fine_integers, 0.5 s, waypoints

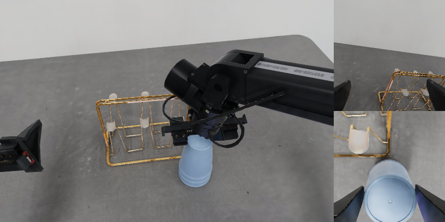R 288 -94 142, 27 -1 -96, -3 -100 0, 60. L 248 234 296, 93 -31 -19, -25 -92 30, 90. Camera -42 35 623, 66 -11 -74, -16 -99 0
28827,-9367,14224,31051,-383,4348,6026,24787,23372,29590,21565,-97,16928,9040

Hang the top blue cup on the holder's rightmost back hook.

28699,-9392,19643,31075,-253,4377,4536,24787,23368,29592,21565,-99,16928,9040
